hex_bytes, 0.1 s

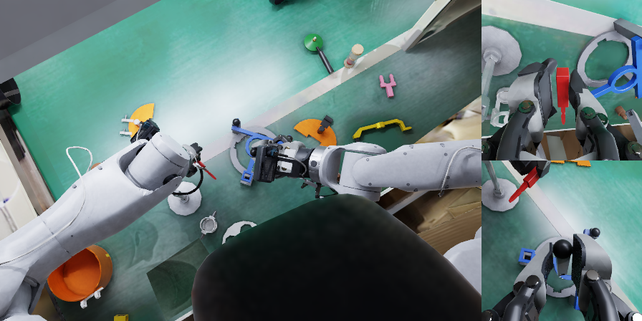R 35 822 181, -80 54 27, 15 -25 96, 18. L -118 890 181, 12 96 24, 66 -26 71, 11. Camera 1037, 0 98 19, 100 0 0

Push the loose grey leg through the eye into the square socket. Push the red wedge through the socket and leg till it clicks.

80F7C98047948718A4F497D67F78AC870836737FF0
